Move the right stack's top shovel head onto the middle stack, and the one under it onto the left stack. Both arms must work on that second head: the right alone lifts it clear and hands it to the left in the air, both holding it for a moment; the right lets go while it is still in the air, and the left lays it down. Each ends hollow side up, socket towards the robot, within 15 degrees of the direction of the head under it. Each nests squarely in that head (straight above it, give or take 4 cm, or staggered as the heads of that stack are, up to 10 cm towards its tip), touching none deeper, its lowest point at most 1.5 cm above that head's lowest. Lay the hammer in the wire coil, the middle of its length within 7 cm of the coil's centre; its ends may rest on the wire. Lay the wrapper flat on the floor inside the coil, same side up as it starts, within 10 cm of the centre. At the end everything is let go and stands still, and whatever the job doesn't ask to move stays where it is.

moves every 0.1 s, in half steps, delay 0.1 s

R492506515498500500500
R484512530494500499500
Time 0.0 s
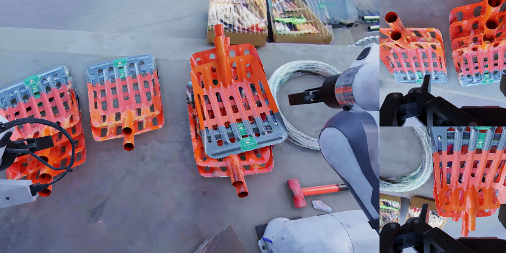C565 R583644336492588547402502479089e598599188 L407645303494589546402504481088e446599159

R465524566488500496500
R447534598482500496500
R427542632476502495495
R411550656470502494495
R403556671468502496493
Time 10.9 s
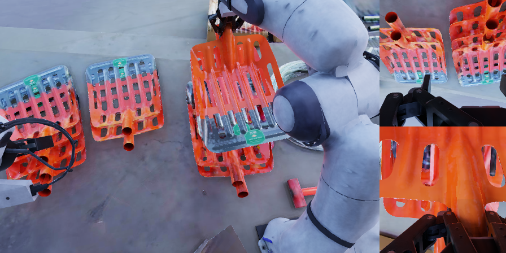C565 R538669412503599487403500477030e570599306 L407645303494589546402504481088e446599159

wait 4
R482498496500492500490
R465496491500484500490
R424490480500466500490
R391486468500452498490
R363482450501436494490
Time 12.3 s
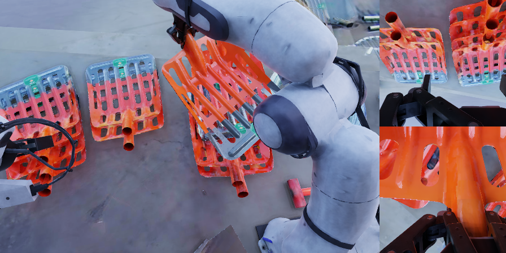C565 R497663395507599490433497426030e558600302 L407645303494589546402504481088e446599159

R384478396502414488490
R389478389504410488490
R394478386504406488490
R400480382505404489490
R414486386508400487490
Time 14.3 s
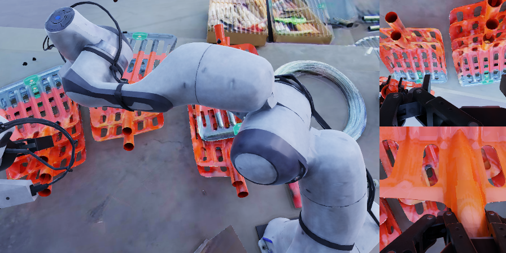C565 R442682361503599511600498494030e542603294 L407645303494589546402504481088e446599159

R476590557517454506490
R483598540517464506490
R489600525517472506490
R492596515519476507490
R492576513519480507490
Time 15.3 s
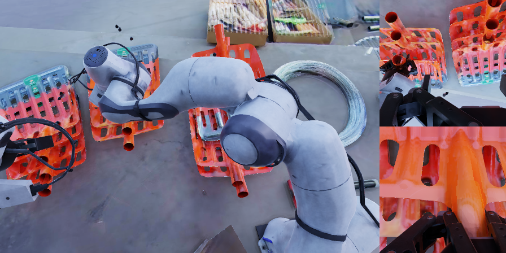C565 R442715369498599513598499520029e542614303 L407645303494589546402504481088e446599159

R489530507513490506490
R489536507512490504490
R490540503510492503490
R490542501510492503490
R490536499510494503490
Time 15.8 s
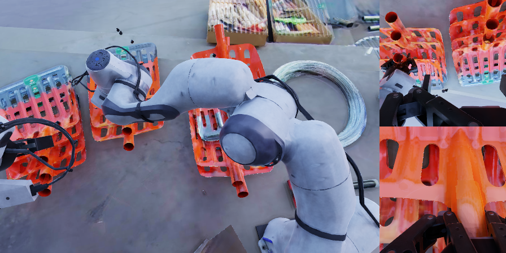C565 R442719370497599515598499522029e541615303 L407645303494589546402504481088e446599159

R490532499508494503490
R492526497508494503490
R492520497508494503490
R492518499508494503490
R492518499508494503490
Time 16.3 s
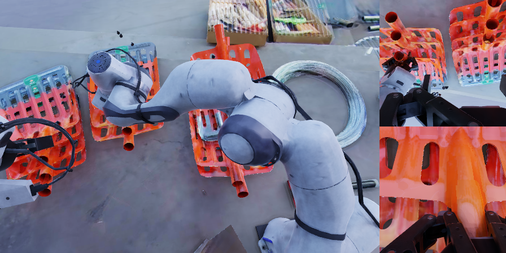C565 R442720370497599516597499522029e541616303 L407645303494589546402504481088e446599159

R492516497508496503540
R493510495506498503540
R495502495504500502540
R500500498500500500531
R506500499500500498519
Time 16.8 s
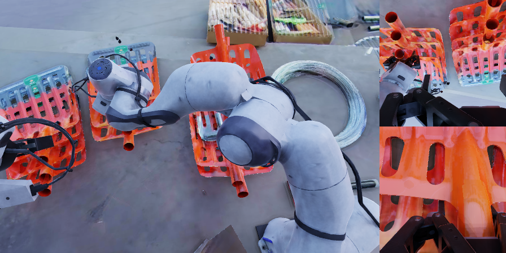C565 R440722370495598519597500525064e540616303 L407645303494589546402504481088e446599159

R508500499498502498507
R508500499
R508500499
R506500499
R506500497
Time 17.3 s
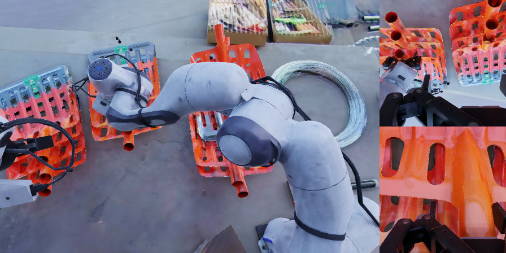C565 R440722370495598519597500524070e540616303 L407645303494589546402504481088e446599159

R506500497
R502498496
R501498496
R499498496
R499500496
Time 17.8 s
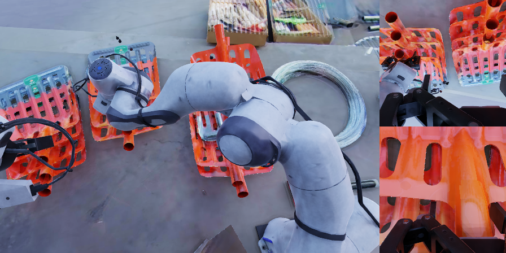C565 R441722371496598519597499524070e540616303 L407645303494589546402504481088e446599159

R499500496
R497500496
R497500496
R497500496
R497500496
R497500496
R499500496
R499502496
R499502496
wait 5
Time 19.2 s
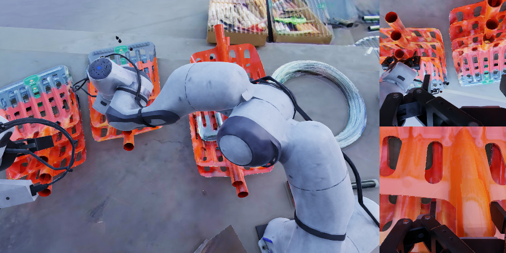C565 R441722370496598518597500524070e541615302 L407645303494589546402504481088e446599159

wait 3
R500480498
R501458494
R504416486
R509378479
R523350477502510498500
R538338475504522499500
R564374488507552495500
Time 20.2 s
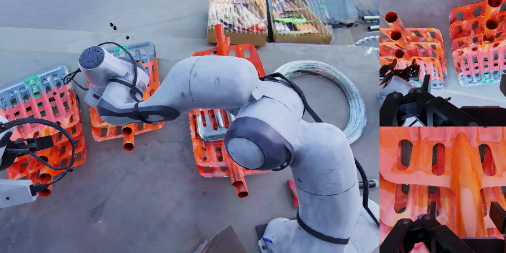C565 R441702367496598518598500520070e543607298 L407645303494589546402504481088e446599159

R583414501509582493500
R593450512511602493500
R594470522513610494500
R590474524513614494500
R586470523515614494500
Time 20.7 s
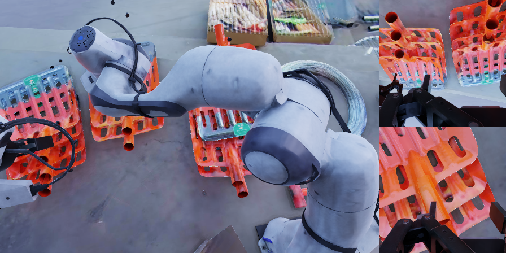C565 R458689367513597520592495462070e547597292 L407645303494589546402504481088e446599159

R579466526519614496500
R571466531525614497500
R564472538530614500500
R559480540534612502500
R555492543540610503493
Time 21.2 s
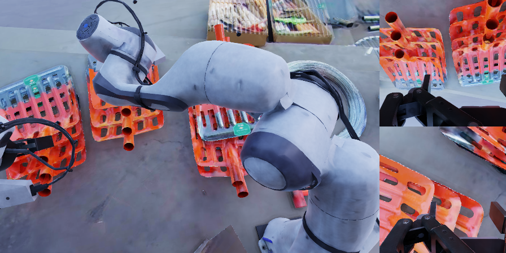C565 R475685371530594516543502410070e547596289 L407645303494589546402504481088e446599159

R554500547546608504493
R550508549552604503485
R550516549556602501492
R550526553563598498485
R547534558567596497492
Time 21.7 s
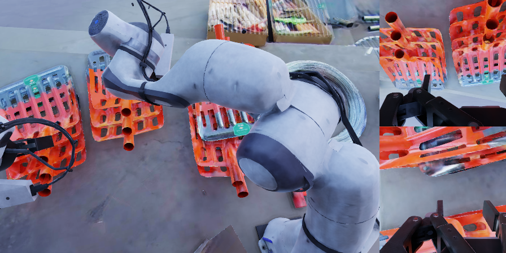C565 R487687378540590518476529407054e546596289 L407645303494589546402504481088e446599159

R542542562571592495486
R540546566575590494493
R536546567576586492487
R532544569574584491493
R524534568568574493489
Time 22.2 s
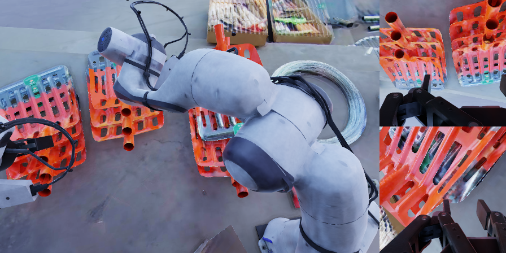C565 R498695385555580522433559455033e541601290 L407645303494589546402504481088e446599159

R514526566562566492495
R506518561554552491493
R499512556545542492500
R492506547535530492500
R487502541529520494500
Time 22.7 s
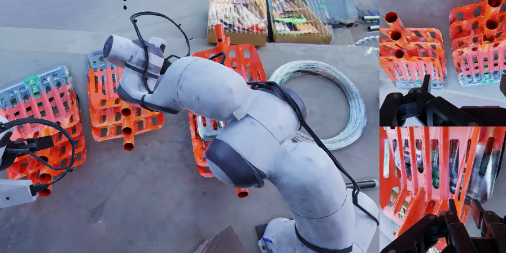C565 R504701391566573520426568497026e535610293 L407645303494589546402504481088e446599159

R482498532521510495500
R481496526517504494500
R479494520515502496500
R479494520513500496500
R482496518513500496500
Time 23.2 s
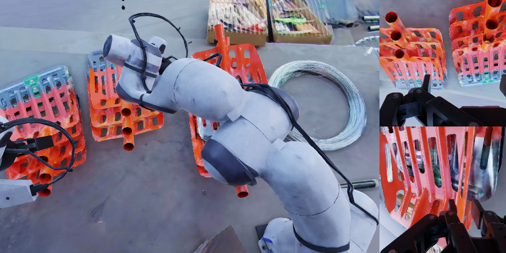C565 R504701393567571520427568504026e534613295 L407645303494589546402504481088e446599159

R482496518511500495500
R484498518511500495500
R488498515507498495500
R495498511504498497500
R499498508
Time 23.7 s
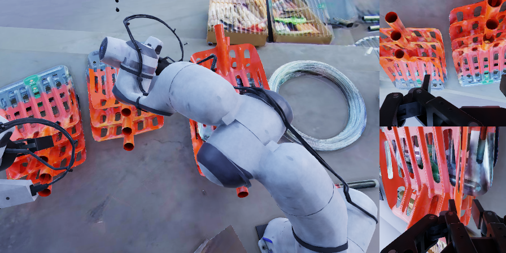C565 R502701395569569523428569507026e532616294 L407645303494589546402504481088e446599159

R503496504
R504496501
R504496499
R502498496
R502500496
